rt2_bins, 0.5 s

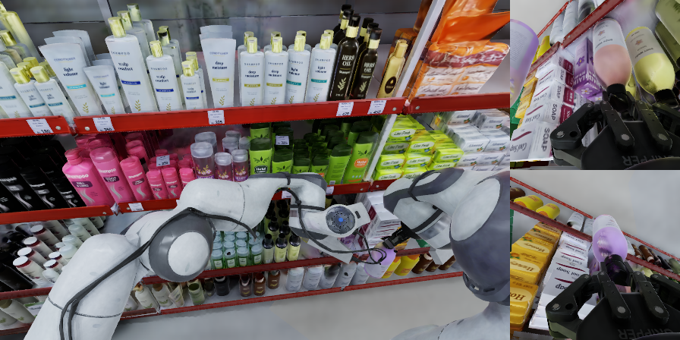R 365 -538 242, 23 11 -97, -43 90 0, 30. L 489 -414 193, 50 -34 -79, 61 79 5, 31. Camera -47 -44 982, 74 -9 -67, -12 -99 0

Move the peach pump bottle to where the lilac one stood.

0 128 128 128 128 128 128 255 129 128 129 128 129 128 117
